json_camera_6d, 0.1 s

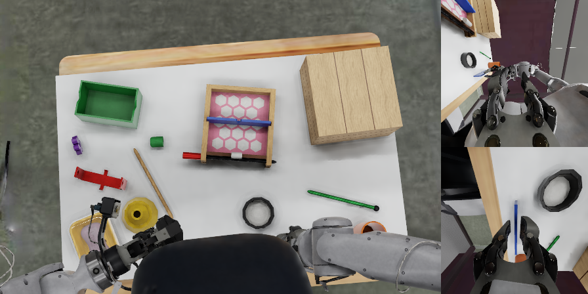R 145 227 1278, -26 19 95, -4 -98 18, 19. L -89 157 1116, 87 -48 8, 0 -17 -99, 25. Camera 1345, 0 -17 -99
{"right": {"position": [0.145, 0.227, 1.278], "rotation": [-0.966, -0.004, -0.260, -0.045, -0.982, 0.182], "gripper": 0.019}, "left": {"position": [-0.089, 0.157, 1.116], "rotation": [-0.489, -0.860, 0.144, 0.002, -0.166, -0.986], "gripper": 0.025}}

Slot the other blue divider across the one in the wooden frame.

{"right": {"position": [0.143, 0.227, 1.284], "rotation": [-0.966, -0.004, -0.260, -0.044, -0.983, 0.179], "gripper": 0.020}, "left": {"position": [-0.089, 0.158, 1.116], "rotation": [-0.489, -0.860, 0.144, 0.001, -0.166, -0.986], "gripper": 0.025}}
